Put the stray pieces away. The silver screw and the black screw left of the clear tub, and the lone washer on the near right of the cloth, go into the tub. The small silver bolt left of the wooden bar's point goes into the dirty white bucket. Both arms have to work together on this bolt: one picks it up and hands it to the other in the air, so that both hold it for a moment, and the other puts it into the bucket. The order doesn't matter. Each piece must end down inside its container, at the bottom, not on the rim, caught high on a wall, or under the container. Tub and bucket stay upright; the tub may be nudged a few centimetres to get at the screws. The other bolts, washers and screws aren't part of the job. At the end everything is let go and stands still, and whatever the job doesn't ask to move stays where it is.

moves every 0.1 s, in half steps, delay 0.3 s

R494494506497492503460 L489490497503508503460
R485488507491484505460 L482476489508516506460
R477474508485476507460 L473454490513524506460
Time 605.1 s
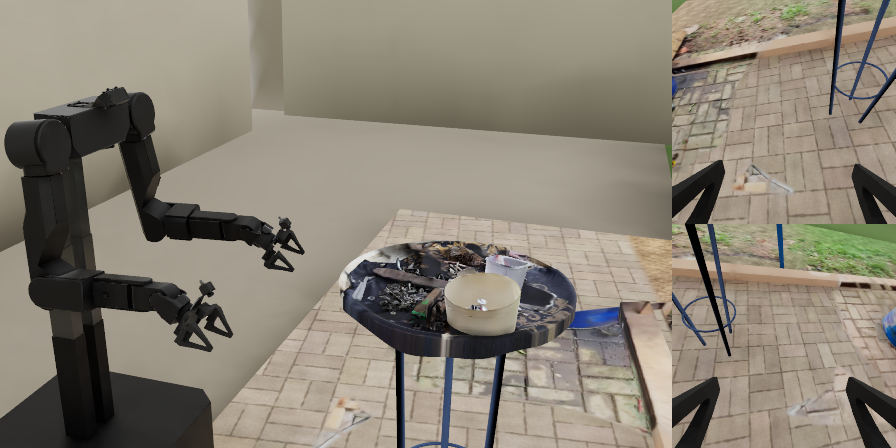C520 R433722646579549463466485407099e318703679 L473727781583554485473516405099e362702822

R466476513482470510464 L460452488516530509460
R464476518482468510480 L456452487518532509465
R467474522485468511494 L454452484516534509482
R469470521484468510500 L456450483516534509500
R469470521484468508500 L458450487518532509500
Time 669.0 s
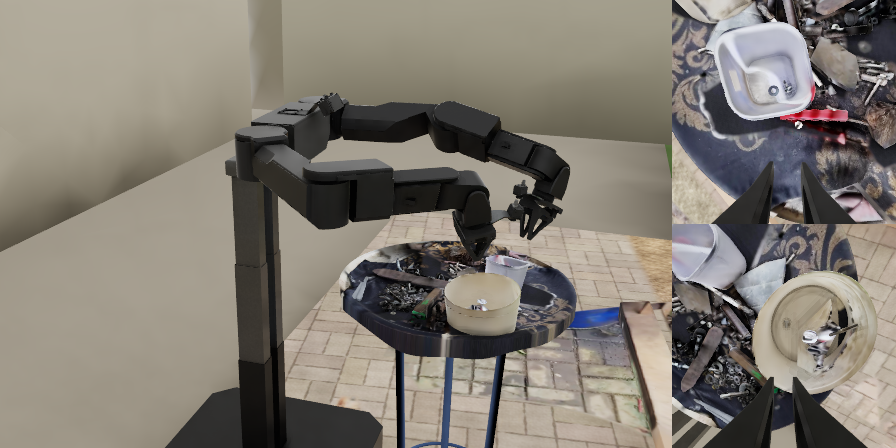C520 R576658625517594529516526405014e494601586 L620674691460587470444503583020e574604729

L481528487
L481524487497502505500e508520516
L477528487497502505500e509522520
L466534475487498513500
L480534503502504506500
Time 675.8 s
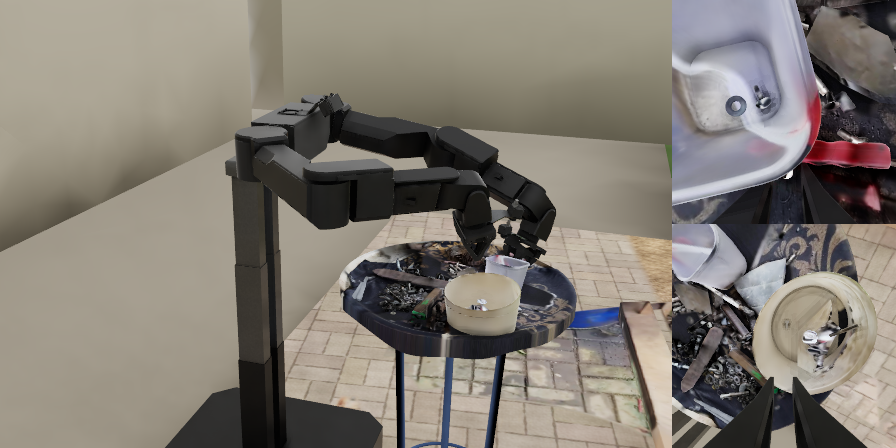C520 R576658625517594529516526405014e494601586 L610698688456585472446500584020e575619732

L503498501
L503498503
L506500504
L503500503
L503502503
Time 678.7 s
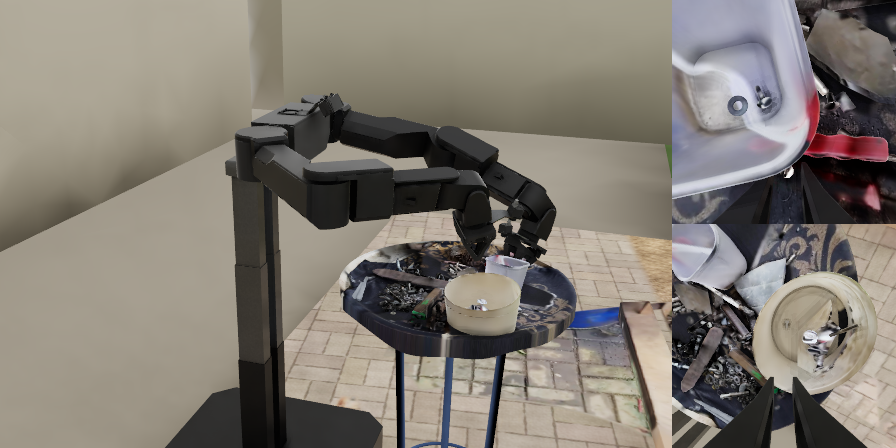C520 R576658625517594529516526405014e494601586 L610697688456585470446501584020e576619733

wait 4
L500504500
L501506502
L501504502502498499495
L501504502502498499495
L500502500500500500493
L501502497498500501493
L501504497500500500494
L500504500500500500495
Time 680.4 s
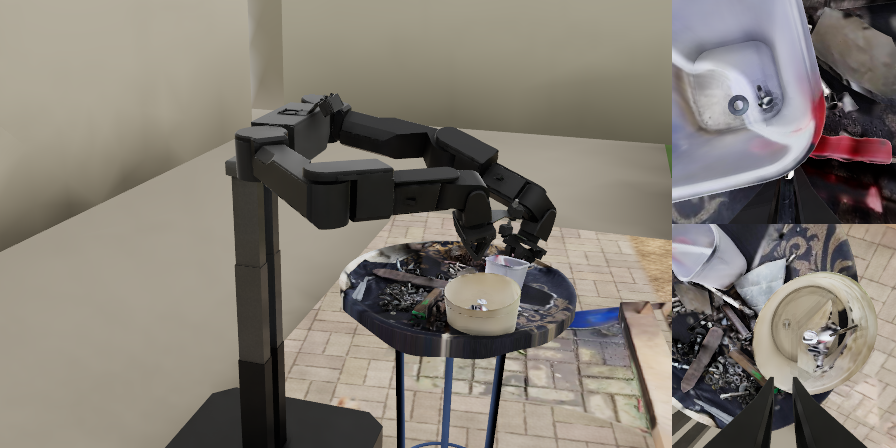C520 R576658625517594529516526405014e494601586 L610698688456585471445500583009e575620732

L496504501
L496502501
L496502501
L496504501
hold
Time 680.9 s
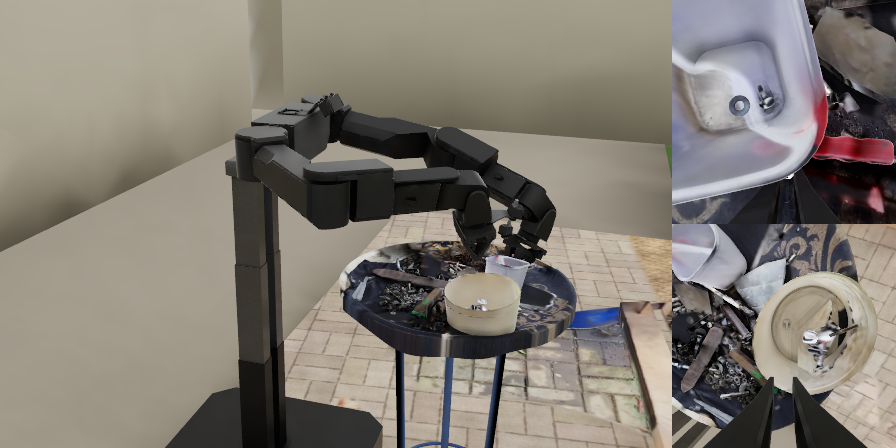C520 R576658625517594529516526405014e494601586 L611698688456585471445501584009e575620732

L496502501
L501496504
L504488507
L515472512
L524458515
L535446524
L551424525500498494500
L561400524503492489500
L560388522506488485500
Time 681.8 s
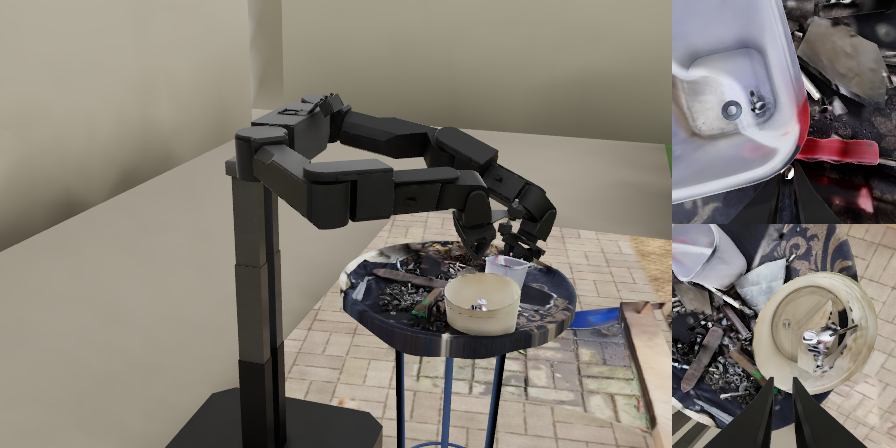C520 R576658625517594529516526405014e494601586 L609696689452583472447498585009e575619731

L527406491512486479500
L500432468518480473500
L455452435509488482500
L449466429509488482500
L449470424503486484500
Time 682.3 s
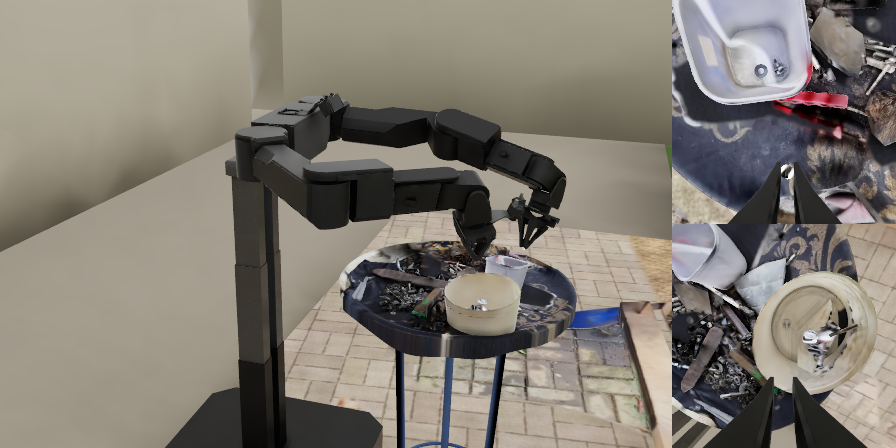C520 R576658625517594529516526405014e494601586 L619679693467592478437496578009e575607732

L477478455520480472500
L478508459514478478500
L490542489524482477500e490486476
L489540504518498485500
L490544495505500496500
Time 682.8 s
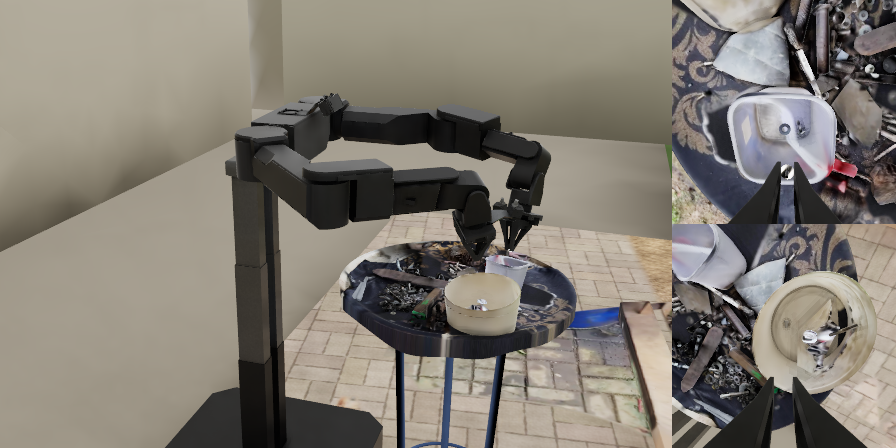C520 R576658625517594529516526405014e494601586 L606675674482597481427500568009e576604735

L486556484
L487560487
L488544489
L500518494
L508500493497498497514
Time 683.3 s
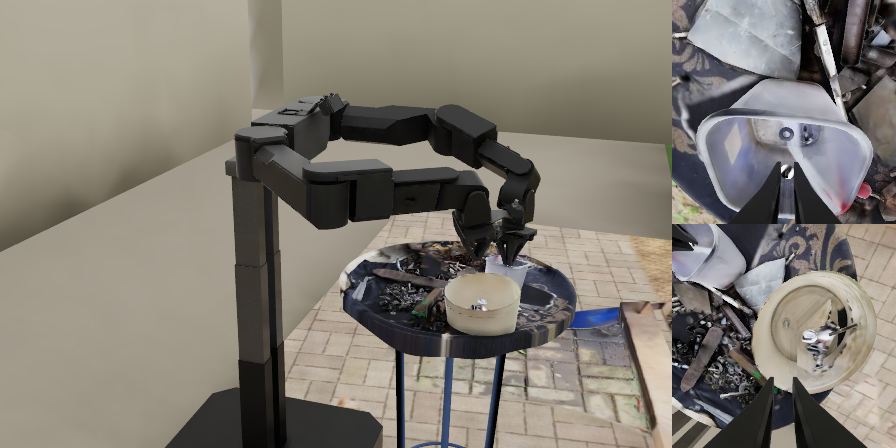C520 R576658624517594529516526405014e494601586 L605687673493599492424500565009e575605731

L504496494497500499512
L503496495498500501507
L502496493
L502496493
L502498493
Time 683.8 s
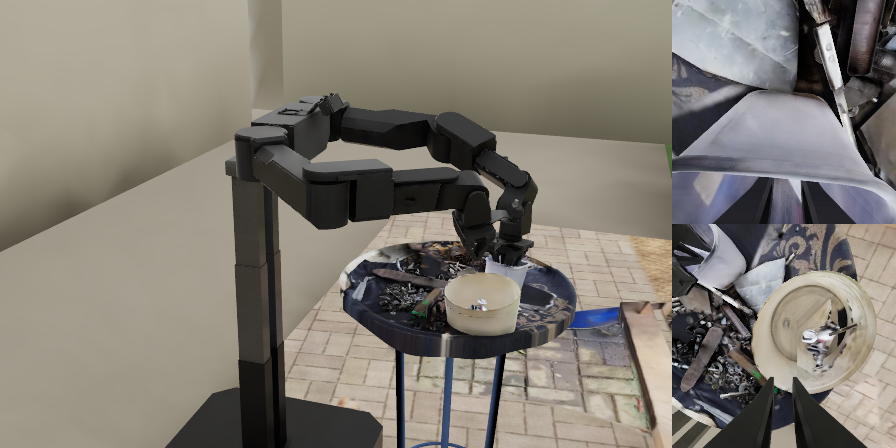C520 R576658624517594529516526405014e494601586 L604692673493599492424500565020e575609730

L501498496
hold
L503474501
L506448504
L508416510
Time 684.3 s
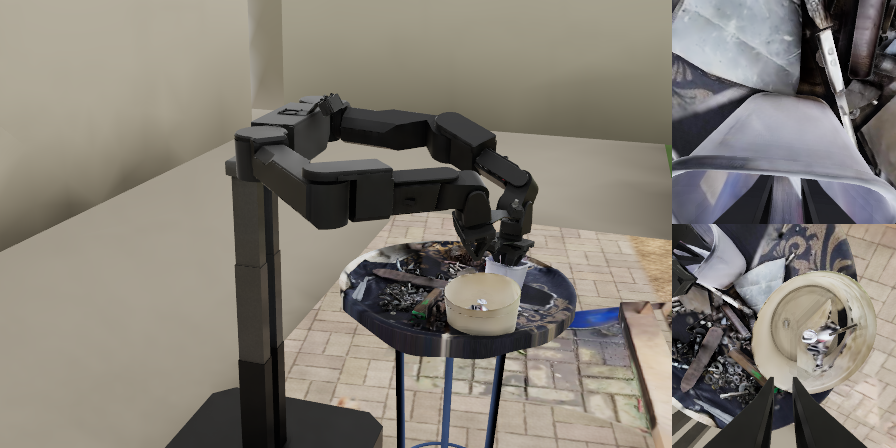C520 R576658624517594529516526405014e494601586 L604691672492599491423500564020e575609730

L518384515
L518380542499500492500
L503396560
L479416581
L469426582
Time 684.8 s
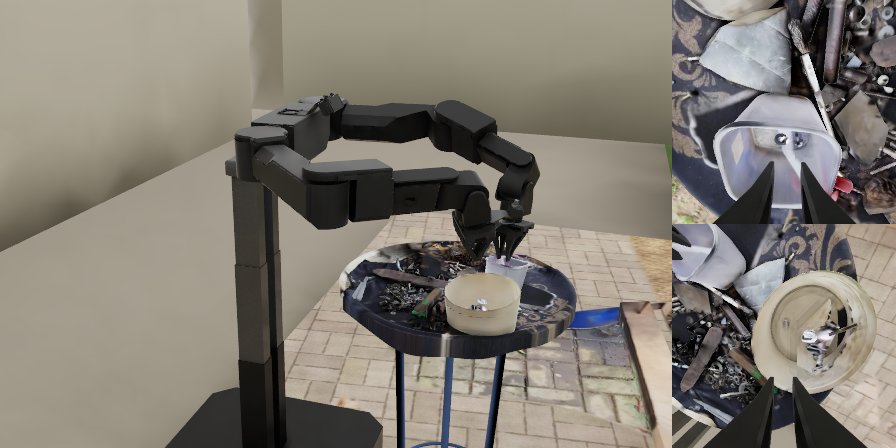C520 R576658624517594529516526405014e494601586 L603676672490599490424499564020e575600733

L474456555e502464569
L487484525e503494533
L490498501
L491506505
L493504504
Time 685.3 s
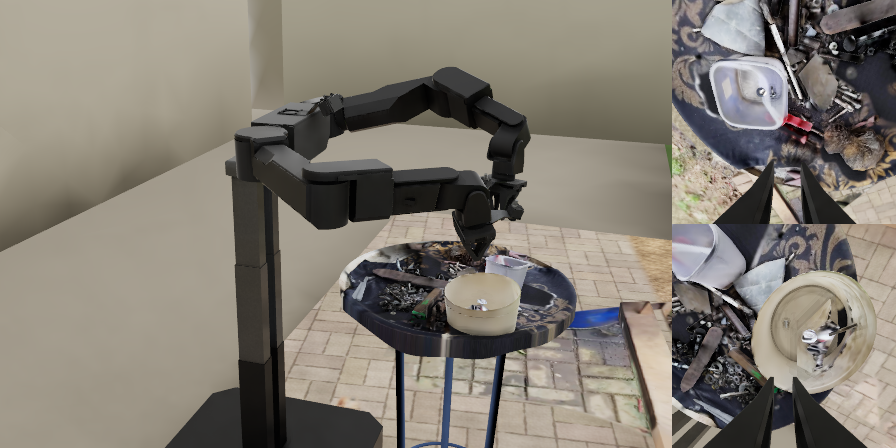C520 R576658625517594529516526405014e494601586 L601657686495599492424501564020e575583750

L495504504
L498506507
L500504506
L499504504
hold
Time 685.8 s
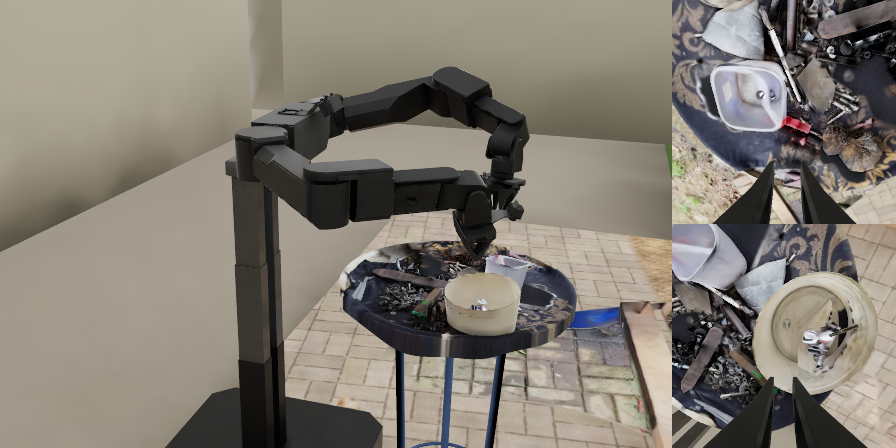C520 R576658625517594529516526405014e494601586 L600657686494599491424501565020e575583751

hold
hold
hold
hold
hold
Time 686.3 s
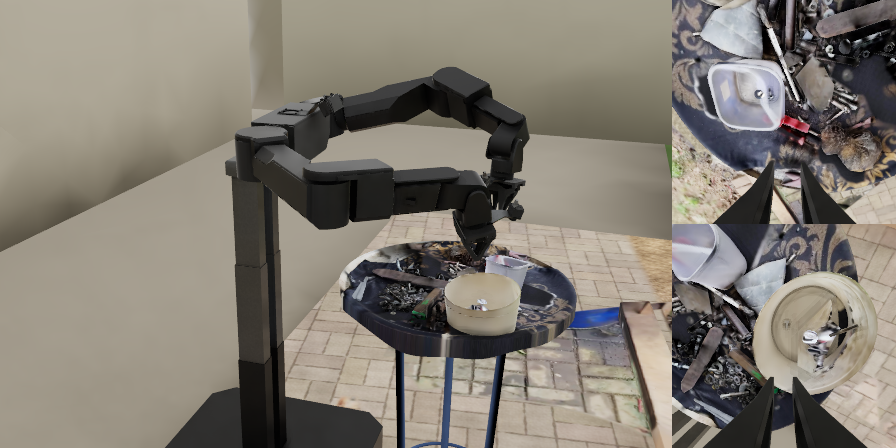C520 R576658625517594529516526405014e494601586 L600657687493599491424501565020e575583752

hold
hold
hold
hold
hold
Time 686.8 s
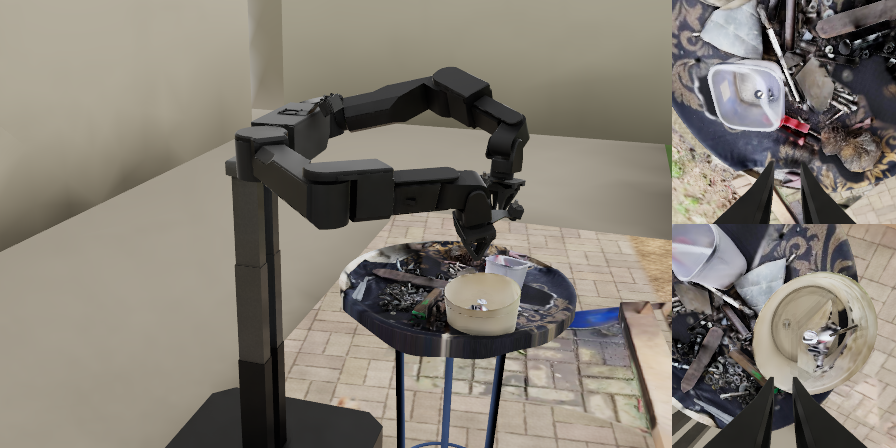C520 R576658625517594529516526405014e494601586 L600657687493599491424501565020e575583752

hold
hold
hold
hold
hold
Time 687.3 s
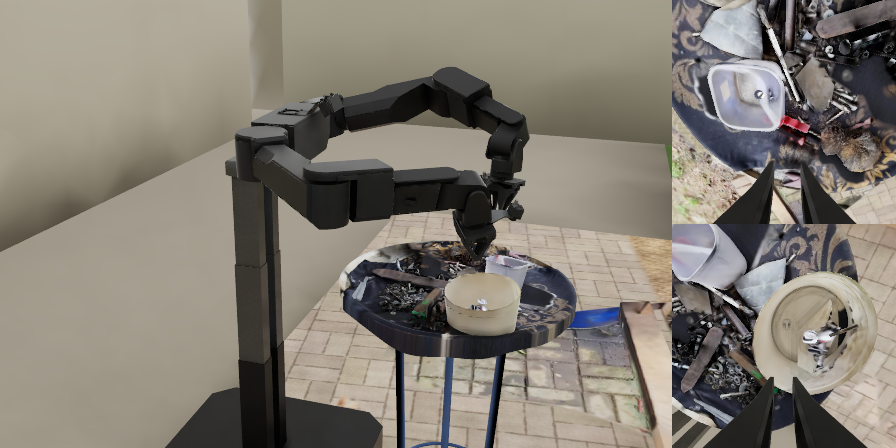C520 R576658625517594529516526405014e494601586 L600657687493599491424501565020e575583752

done
